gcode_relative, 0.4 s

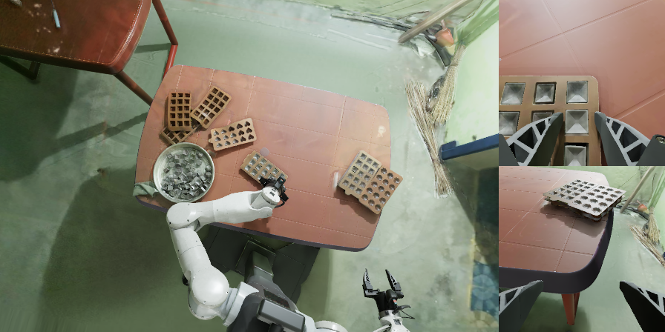R 249 -409 103, 75 29 -59, 37 -93 1, 82. L 453 108 35, 48 -14 -86, -28 -96 0, 34. Camera 294 185 1318, 14 6 -99, 39 -92 0

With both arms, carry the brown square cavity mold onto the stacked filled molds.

T1 G91 G1 X4.7 Y9.3 Z-0.1 A-2.2 B-0.9 C1.8 S77.5
T2 G91 G1 X-0.7 Y0.1 Z10.5 A-1.9 B0.3 C0.1 S33.0
